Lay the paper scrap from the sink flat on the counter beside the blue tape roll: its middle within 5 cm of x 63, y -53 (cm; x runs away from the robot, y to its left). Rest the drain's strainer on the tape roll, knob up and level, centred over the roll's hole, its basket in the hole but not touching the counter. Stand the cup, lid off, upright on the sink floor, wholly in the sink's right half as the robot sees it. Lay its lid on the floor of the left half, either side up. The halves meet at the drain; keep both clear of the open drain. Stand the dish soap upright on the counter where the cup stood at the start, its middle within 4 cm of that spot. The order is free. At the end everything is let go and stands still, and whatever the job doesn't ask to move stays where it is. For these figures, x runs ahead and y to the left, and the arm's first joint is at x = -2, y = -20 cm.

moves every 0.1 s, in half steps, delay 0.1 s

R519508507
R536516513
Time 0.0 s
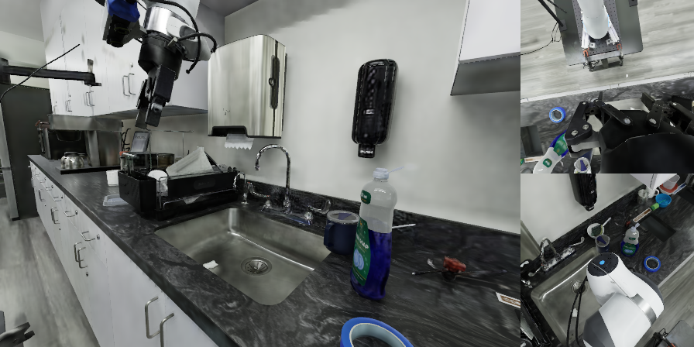C509 R441497360483596479433504575089e387417276

R579532529503502495500
R615546542507502493500
R649558554511504488500
R668566563512504486500
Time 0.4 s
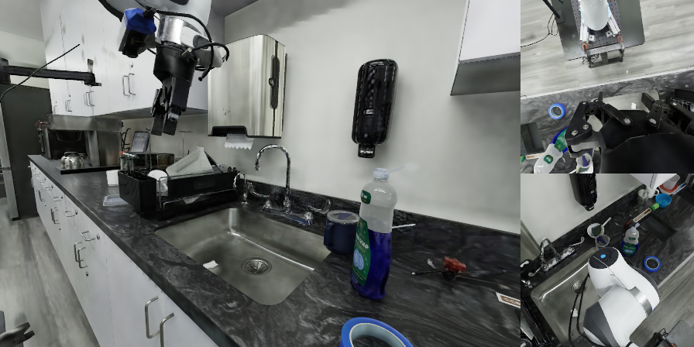C509 R450502364485597483435503576089e391417280

R677570568514504484500
R678570574516504482500
R678570576515506478500
R677568578517506475500
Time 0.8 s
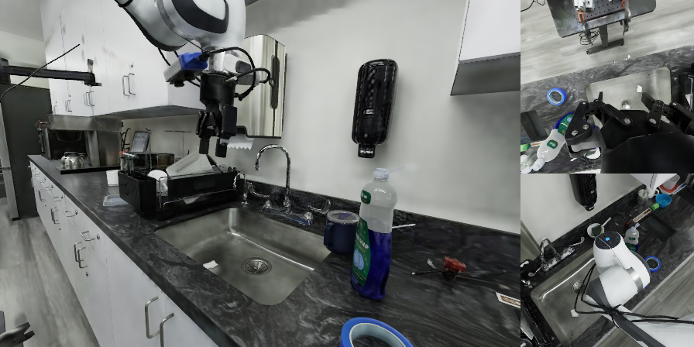C509 R475513374493599493439502579089e402419290

R677568580517506475500
R677568580517506475500
R679570580515506476500
R681570578515506476500
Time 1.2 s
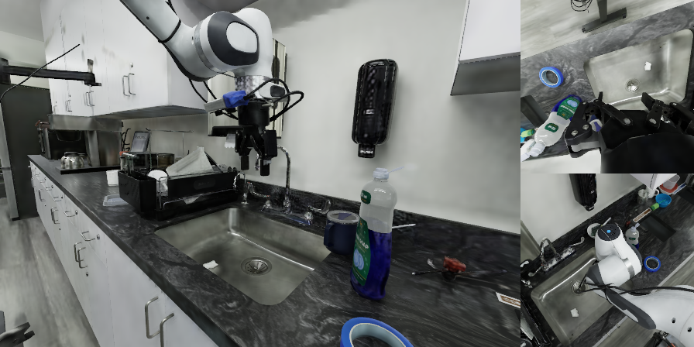C509 R499523385505600503443500582089e414425301

R684572575513506478500
R688574571513504478500
R684570561509504481500
R677566552508502483500
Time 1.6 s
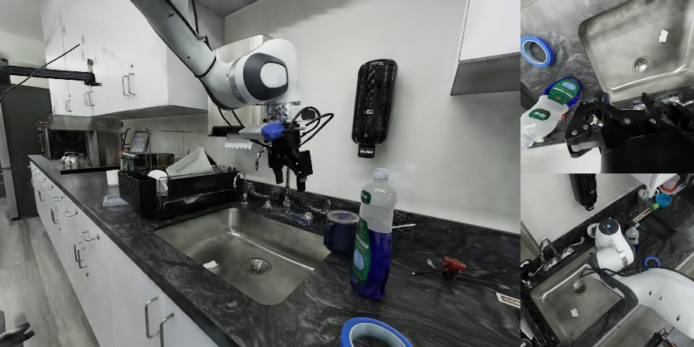C509 R524534395517598511446500584089e427436310

R655556539504500487500
R636546532503500492500
R604532524503498494500
R579522519
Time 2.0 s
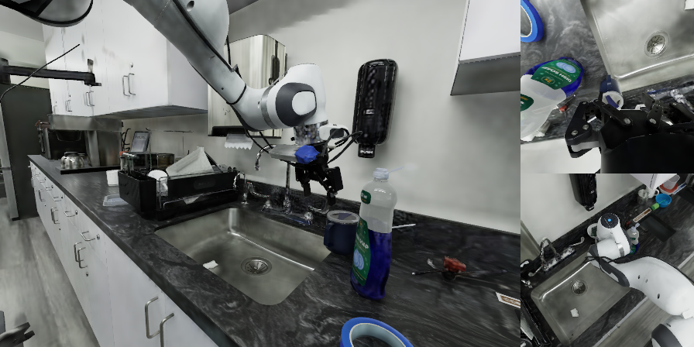C509 R544542399523596514448500586089e439450317

R546512514
R526504511
R511500507
R505500503
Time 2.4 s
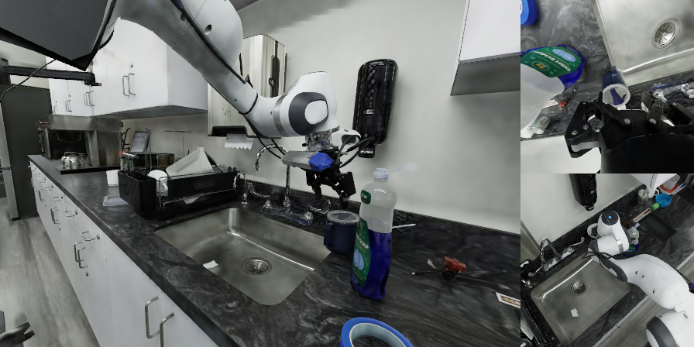C509 R552545400525596515448501585089e443457319

hold
hold
hold
hold
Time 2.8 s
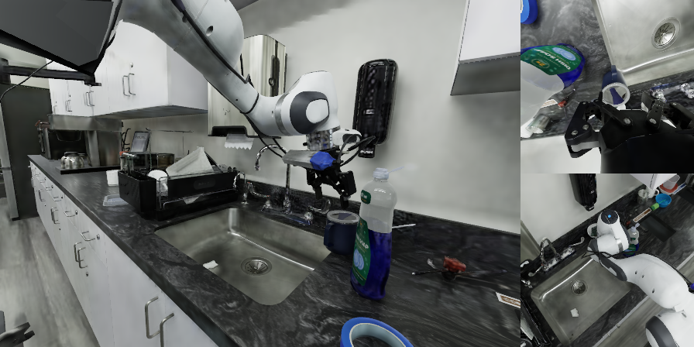C509 R552544401525596514447501585089e443457319

hold
hold
hold
hold
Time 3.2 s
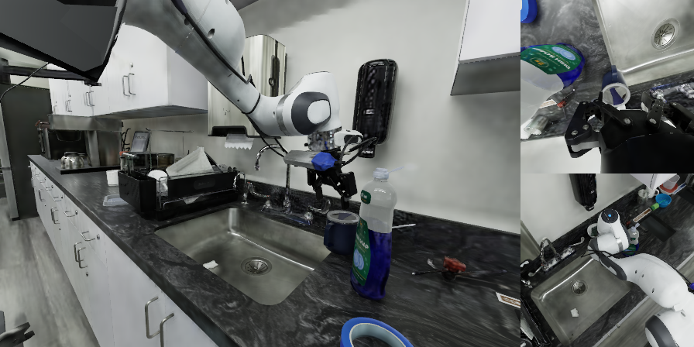C509 R552545401524596514447500585089e444458320

hold
R504514499500504502500
R508530499500510502500
R514546498500514500500
R520558499500518500500
R523550503500516498500
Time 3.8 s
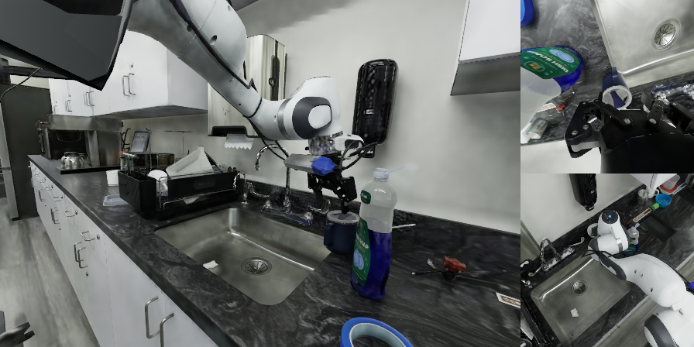C509 R553549400522597514449500586089e445460320

R525540509499514496500
R526526513501510496500
R526518515501508494500
R522510511501506496500
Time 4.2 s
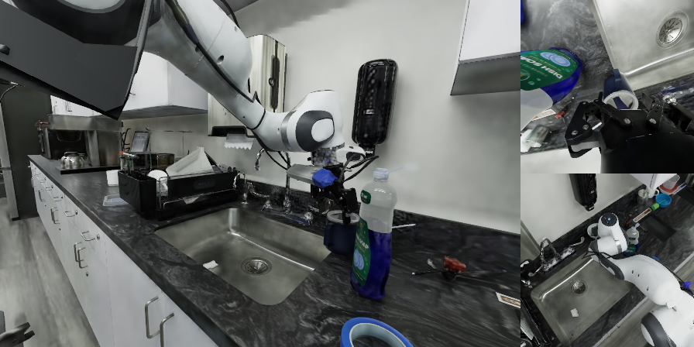C509 R555555400522597512452500588089e447466322

R515504508499506496500
R511500505499506496500
R506498501500506498500
R504498499500506498500
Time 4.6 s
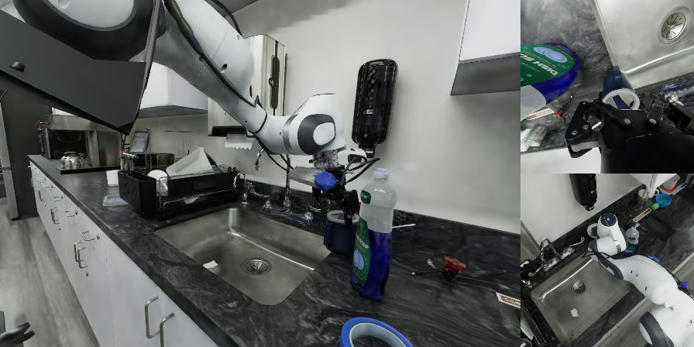C509 R557556402523596513452500588089e448469322

R504500499500506498500
hold
hold
hold
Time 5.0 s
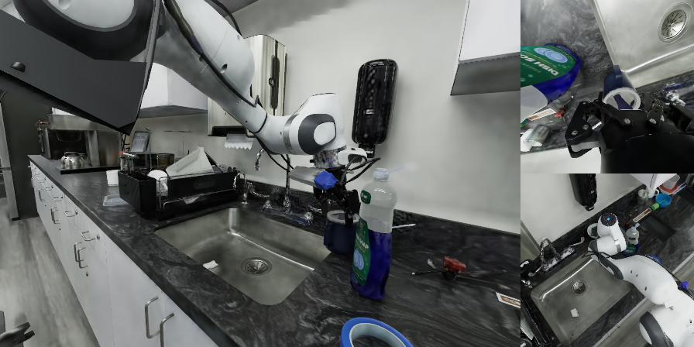C509 R557556401524596513454500589089e448469322

hold
hold
R502498498500500498460
R502498498500500498460
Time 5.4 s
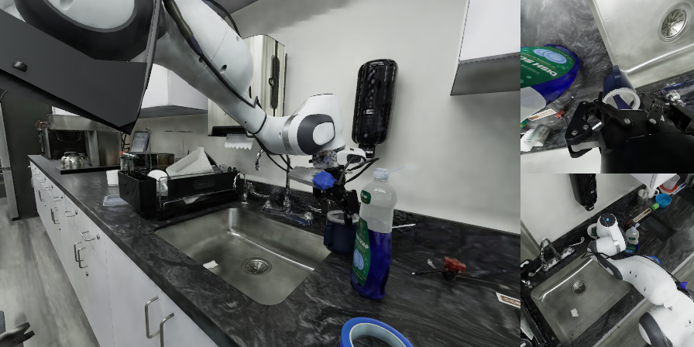C509 R557556402524596512455500589087e448469323

R502498498500500500460
R500500500500500500460
R500500500500500500460
R500500500500500500460
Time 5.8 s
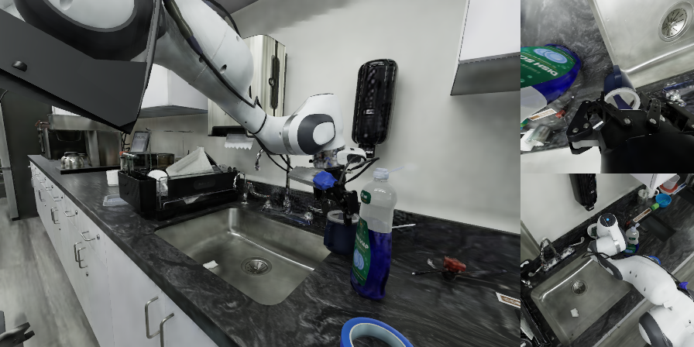C509 R557556402524596512455500589082e448469323

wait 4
R500484500
R500468500
R500460498
R497456496
R493466493
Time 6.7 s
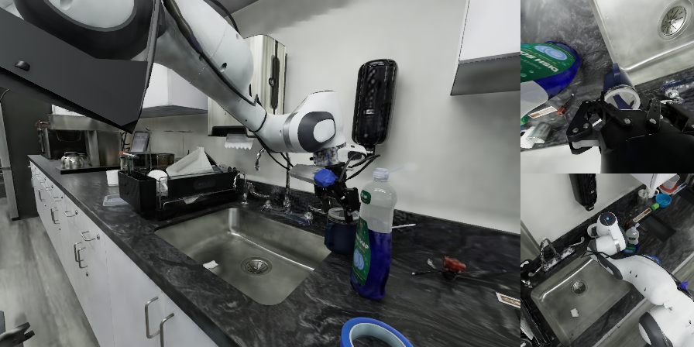C509 R558554402525596513455500589082e448469323

R493476491
R491486491
R491490491
R491492491
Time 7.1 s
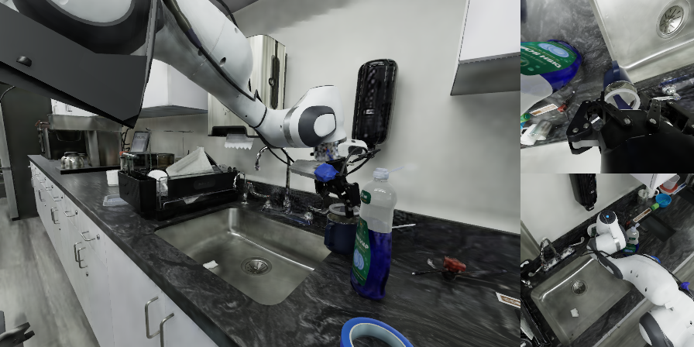C509 R558551403526596513455500589082e447468322

R491492491
R493490491
R495492493
R497494494
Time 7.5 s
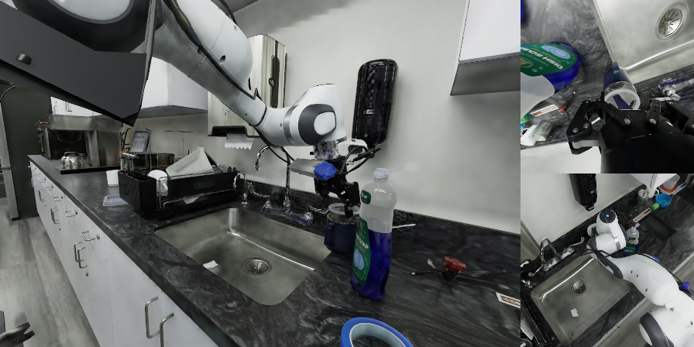C509 R558551402525596513455500589082e447467322

R497500496
R499502496
R499504496
R498504498
hold
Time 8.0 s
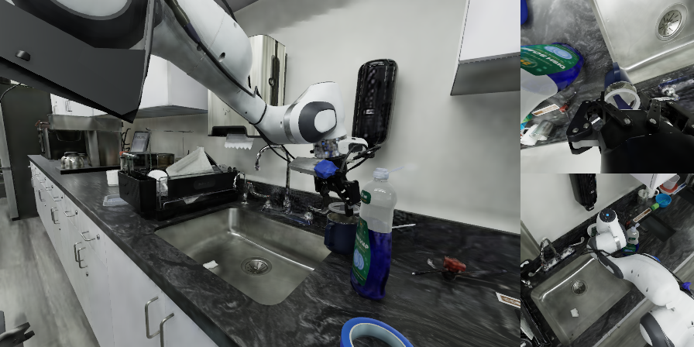C509 R557550402524596512455500589082e447467322

hold
hold
hold
hold
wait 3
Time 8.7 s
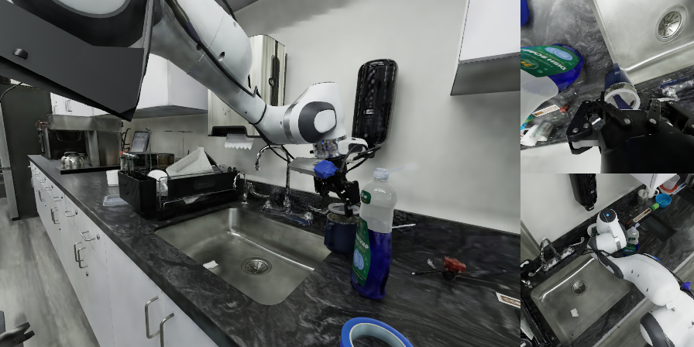C509 R557550401524596512455500589082e447466322

hold
hold
hold
R488488504
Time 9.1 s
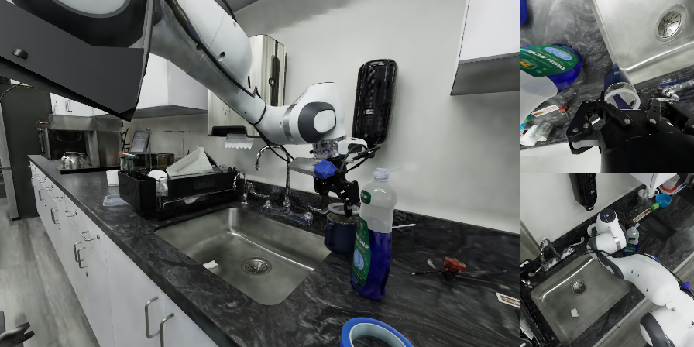C509 R557550402524596512455500589082e447466322

R473476506
R432464518500496500490
R395454527498494500490
R352462541498490500490
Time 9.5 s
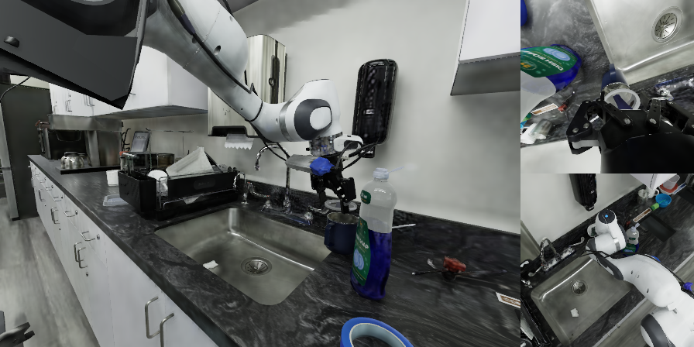C509 R553547404525596513454500589082e444462322

R327472546498488500490
R315498550498484500490
R317518550498484502490
R332546552498482500490
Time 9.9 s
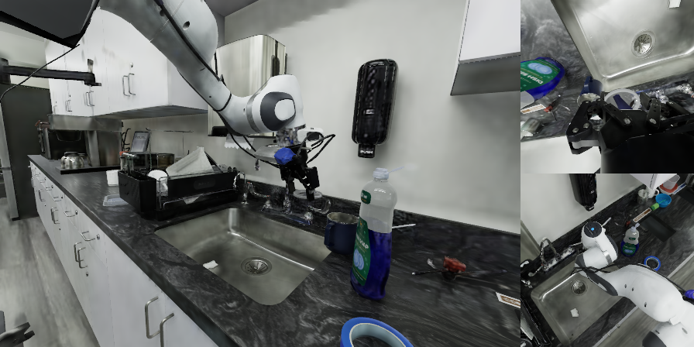C509 R529544415524596515447500584082e433450323

R346566554498482500490
R365588559500480500490
R378600566500480500490
R397614569500480498490
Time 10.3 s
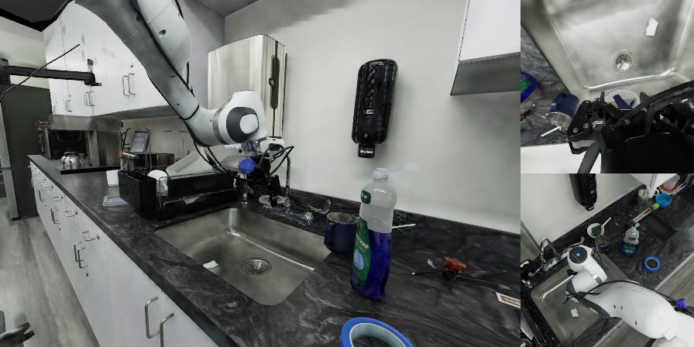C509 R503554425521596517437500578081e425446326

R412628577500482498490
R426642581500482498490
R437654586502482498490
R452660590502484498490
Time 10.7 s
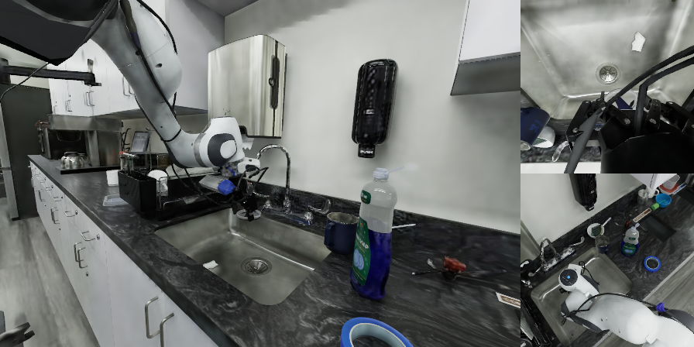C509 R484572434518597518428500570081e423453333

R463664594502486498490
R477656592502490498490
R486648591503492495490
R497626581503496495490
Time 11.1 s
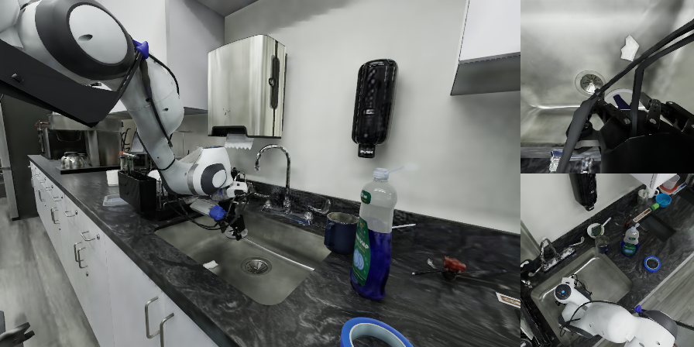C509 R473594443516597519422500563081e423468342

R506608570
R516582554
R522562543503504495490
R525548531
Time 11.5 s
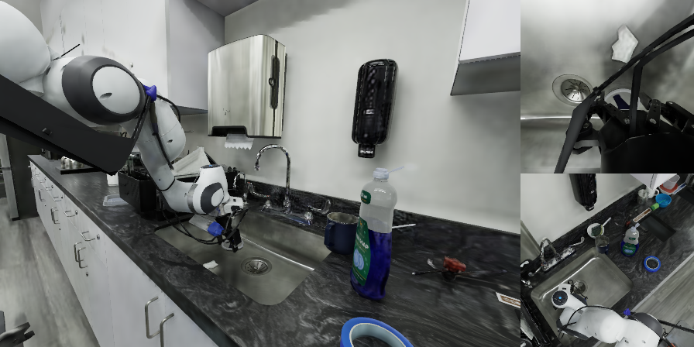C509 R470609450515597521421499561081e423483347

R523540523
R521530519
R520522515
R520516513
